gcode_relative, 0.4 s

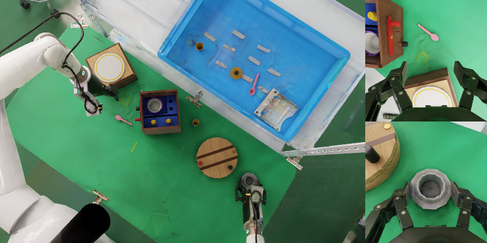R 494 -366 15, 61 35 -70, 49 -87 -1, 68. L 396 274 187, 0 -21 -98, -71 69 -15, 78. Camera 329 -141 1539, 13 10 -99, 60 -80 0

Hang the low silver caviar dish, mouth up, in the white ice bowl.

T1 G91 G1 X0.5 Y-1.5 Z2.3 A-0.2 B-0.3 C0.1 S53.7
